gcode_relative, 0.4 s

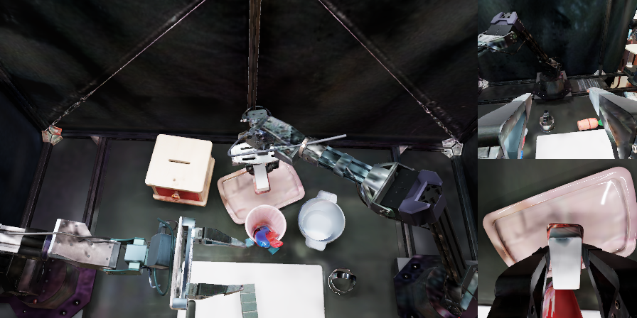R 297 -32 84, 0 0 -100, 17 -99 0, 31. L -9 11 351, -2 -100 0, -100 2 -1, 60. Camera -151 2 1050, 45 2 -90, 4 -100 0

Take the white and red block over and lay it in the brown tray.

T1 G91 G1 X-3.3 Y-2.7 Z-28.6 A0.0 B0.0 C0.0 S0.0
T2 G91 G1 X-0.2 Y0.2 Z0.3 A0.0 B0.0 C0.0 S61.2
